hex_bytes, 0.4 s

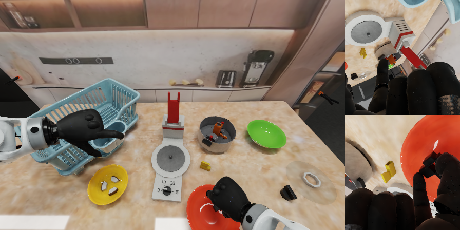R 158 548 130, -1 100 0, 39 0 -92, 35, tips -8 -130 187, -9 -169 186, -10 -141 106, 3 -138 95, 18 -131 88. L -213 387 263, 30 95 -2, 72 -21 66, 64, tips -26 116 187, -20 195 186, -14 141 92, 4 140 85, 17 139 82. Camera 615, 0 71 70, 100 0 0

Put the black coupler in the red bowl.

8048098A7800800800D3D8008008008008008008008008008008008008008008008008008008008008004D3800800800800800800800800800800800800800800800
